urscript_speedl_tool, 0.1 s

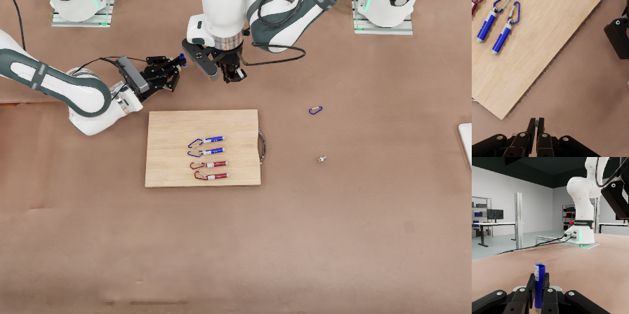R -161 942 618, 78 0 62, 62 1 -78, 13. L -18 895 532, 0 100 -3, -62 2 79, 7. Camera 1030, 0 95 32, 100 0 0

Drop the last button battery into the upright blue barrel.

speedl(in_tool([0.000, 0.000, 0.000, 0.00, 0.00, 0.00]), a=5) # right
rq_move(255) # right
speedl(in_tool([0.034, 0.107, -0.023, 0.00, 0.00, 0.03]), a=5) # left
rq_move(255) # left
